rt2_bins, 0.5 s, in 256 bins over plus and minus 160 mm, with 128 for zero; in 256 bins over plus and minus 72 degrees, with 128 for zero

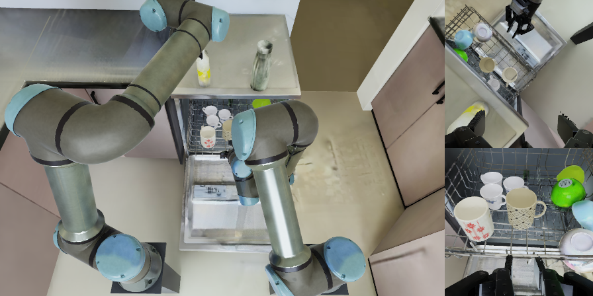R 514 -27 -799, 65 5 -76, 5 -100 -2, 29. L 647 149 -386, 0 -1 -100, -69 73 -1, 87. Camera -123 40 305, 51 -1 -86, 0 -100 2

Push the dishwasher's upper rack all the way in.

0 143 122 88 126 131 125 168 128 128 128 128 128 128 0
